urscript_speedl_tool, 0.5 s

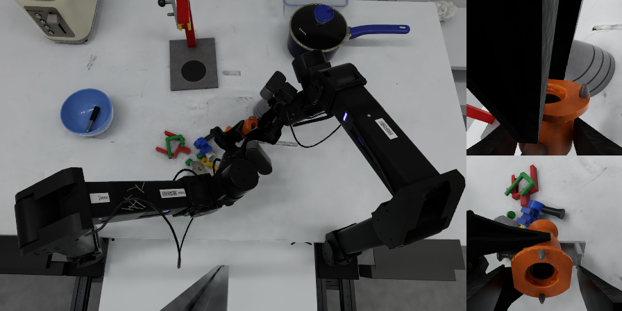R 60 657 284, -70 71 -8, 41 50 76, 67. L 35 674 283, 29 32 90, 54 73 -42, 40. Camera 769, 1 95 31, 100 -1 0

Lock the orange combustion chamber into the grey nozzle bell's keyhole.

speedl(in_tool([-0.003, 0.010, -0.064, 0.01, 0.03, -0.09]), a=5) # right
rq_move(1) # right
speedl(in_tool([0.000, 0.000, 0.001, 0.00, 0.00, 0.01]), a=5) # left
rq_move(255) # left
